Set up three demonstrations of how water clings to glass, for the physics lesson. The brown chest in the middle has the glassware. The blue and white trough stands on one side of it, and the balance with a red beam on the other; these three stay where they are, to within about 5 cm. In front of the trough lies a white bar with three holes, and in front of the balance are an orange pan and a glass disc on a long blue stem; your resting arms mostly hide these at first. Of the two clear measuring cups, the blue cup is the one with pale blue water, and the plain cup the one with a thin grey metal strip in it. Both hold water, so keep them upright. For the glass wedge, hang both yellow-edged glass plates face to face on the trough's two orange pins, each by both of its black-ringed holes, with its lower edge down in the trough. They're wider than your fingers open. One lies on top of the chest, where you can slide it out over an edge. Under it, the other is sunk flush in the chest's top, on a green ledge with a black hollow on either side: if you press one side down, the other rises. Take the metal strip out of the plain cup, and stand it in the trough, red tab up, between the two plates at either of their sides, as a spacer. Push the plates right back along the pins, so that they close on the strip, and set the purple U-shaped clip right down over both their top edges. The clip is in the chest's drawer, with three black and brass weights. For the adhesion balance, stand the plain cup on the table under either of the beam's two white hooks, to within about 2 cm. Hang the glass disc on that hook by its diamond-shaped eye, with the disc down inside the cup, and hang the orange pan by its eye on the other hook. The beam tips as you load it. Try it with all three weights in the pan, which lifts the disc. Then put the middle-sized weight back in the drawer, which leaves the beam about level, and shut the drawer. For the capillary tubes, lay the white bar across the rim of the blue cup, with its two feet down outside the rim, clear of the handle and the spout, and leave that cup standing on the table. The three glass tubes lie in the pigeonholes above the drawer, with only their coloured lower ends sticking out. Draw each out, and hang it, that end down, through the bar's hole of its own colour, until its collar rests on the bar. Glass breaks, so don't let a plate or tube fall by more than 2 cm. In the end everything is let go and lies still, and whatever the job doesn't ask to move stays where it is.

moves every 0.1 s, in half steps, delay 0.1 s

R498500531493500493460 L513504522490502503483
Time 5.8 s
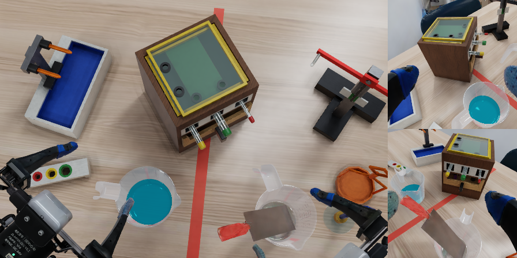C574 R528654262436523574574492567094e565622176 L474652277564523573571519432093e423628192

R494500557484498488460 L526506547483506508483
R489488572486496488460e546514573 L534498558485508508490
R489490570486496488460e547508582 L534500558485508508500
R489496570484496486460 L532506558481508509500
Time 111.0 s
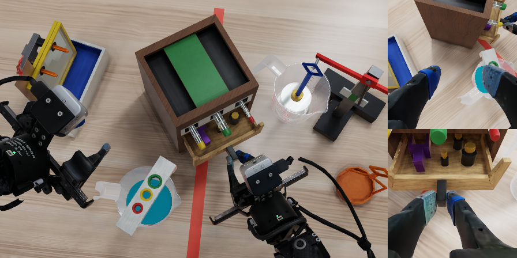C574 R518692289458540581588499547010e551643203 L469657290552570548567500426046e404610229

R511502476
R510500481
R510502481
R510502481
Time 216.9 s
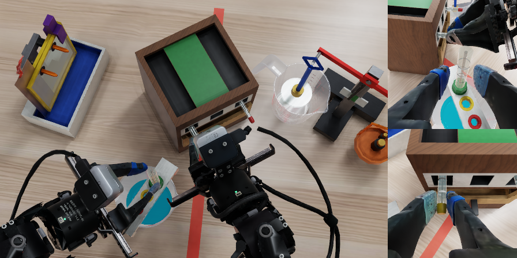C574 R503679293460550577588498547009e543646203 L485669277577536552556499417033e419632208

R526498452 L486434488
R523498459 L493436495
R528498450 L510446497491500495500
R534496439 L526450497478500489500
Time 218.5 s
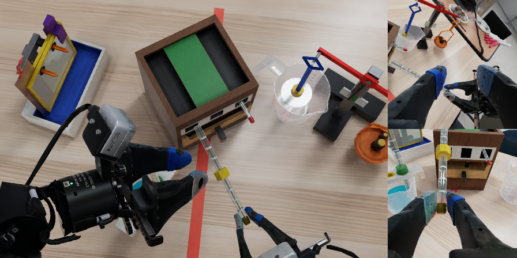C574 R517670266455513588589494546010e554633179 L504636274589530534545445429034e423637220

R498476502536500515492 Le511508492
R498474502536500513492 Le513510490
R500474502536500513492
R498476502532500514492
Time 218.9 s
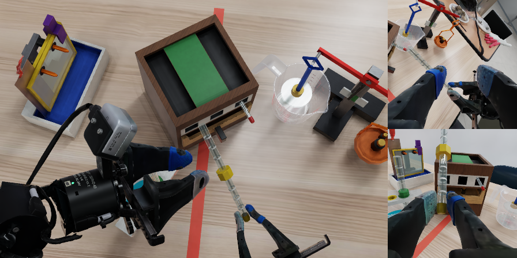C574 R517664267455484588589491544010e551637182 L504636275589531534546445430034e424638220

R501482504526500511492
R498484502523500509492
R500484500521500509492
R498486500521500509492
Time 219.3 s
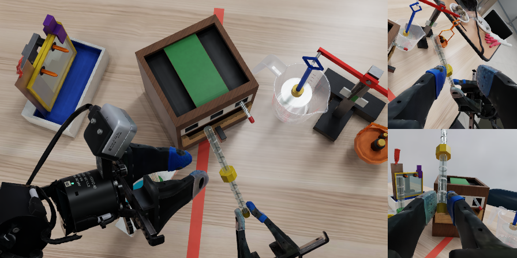C574 R517660267457464583590490542010e548640187 L504636275589531534546445430034e424638219

R498486502521500507492
R498488502517500506492 Le511508492
R500494500508500503492 Le511508492
hold
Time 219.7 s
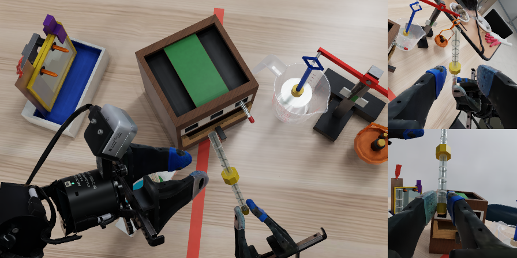C574 R517659267458456579590488541010e547642190 L504636275589531534546445430034e425639219

hold
hold
hold
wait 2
L511506507500500500495
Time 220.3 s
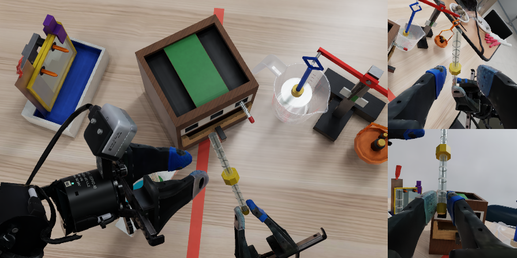C574 R517659267458455579590488541010e546642191 L504637275589531534546445430033e427640220

L518510514500500500495
L522510515
L513506510
L513502506
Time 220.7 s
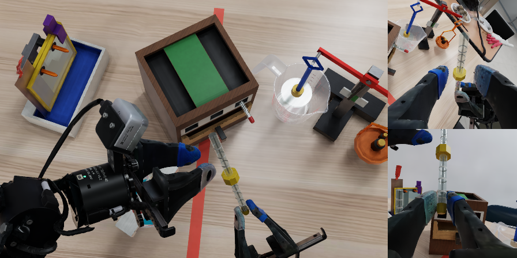C574 R516659267458455579590488541010e546642191 L507639277589531534546445430029e429641221

L513502506
L515502506
L515502506
L515502506
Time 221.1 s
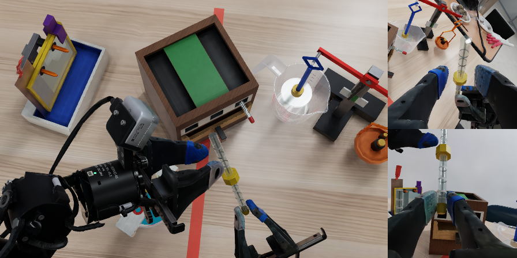C574 R516659267458455579590488541010e546642191 L510640278589531534546445430029e431642222

L515502506
L509500505
L504498503
L503498504
